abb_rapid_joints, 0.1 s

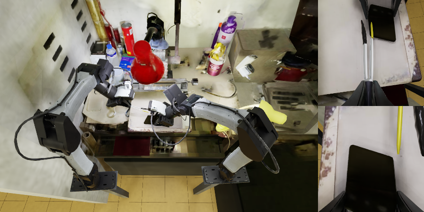R joints 41 91 62 -28 -26 -33, 246 2 124, 8 65 -76, 99 -14 -2, 50. L joints -15 100 93 -80 36 86, 293 131 198, -10 -57 -81, -98 19 -2, 9. Camera -137 -5 855, 53 -1 -85, -5 -100 -2
T_ROB_R: MoveAbsJ [41.1,91.3,61.5,-27.7,-26.0,-33.0], vmax, fine, tool0;
T_ROB_R: g_MoveTo 49.8;
T_ROB_L: MoveAbsJ [-14.8,100.0,93.0,-79.6,35.6,85.8], vmax, fine, tool0;
T_ROB_L: g_MoveTo 8.5;

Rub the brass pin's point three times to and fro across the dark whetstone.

T_ROB_R: MoveAbsJ [41.0,91.5,61.8,-27.4,-26.5,-33.4], vmax, fine, tool0;
T_ROB_R: g_MoveTo 7.2;
T_ROB_L: MoveAbsJ [-17.1,100.2,91.6,-78.4,36.1,87.8], vmax, fine, tool0;
T_ROB_L: g_MoveTo 0.0;
